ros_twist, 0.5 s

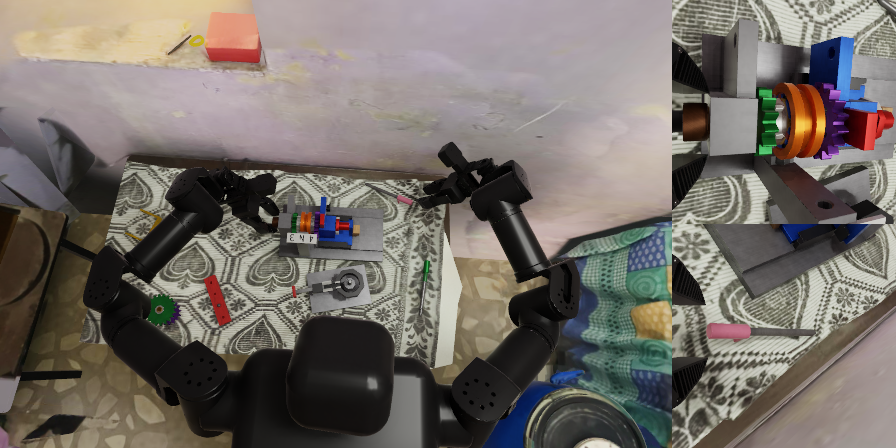R 552 -225 92, 6 56 -82, 85 -46 -25, 41. L 445 204 90, -13 -51 -85, -99 0 15, 48. Camera 68 15 1243, 32 1 -95, 6 -100 1

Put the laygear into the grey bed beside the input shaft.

right_twist: {linear: {x: 0.000, y: 0.000, z: 0.000}, angular: {x: 0.00, y: 0.00, z: 0.00}}
right_gripper: {position: 0.040}
left_twist: {linear: {x: 0.002, y: 0.010, z: 0.018}, angular: {x: 0.00, y: 0.01, z: 0.00}}
left_gripper: {position: 0.049}
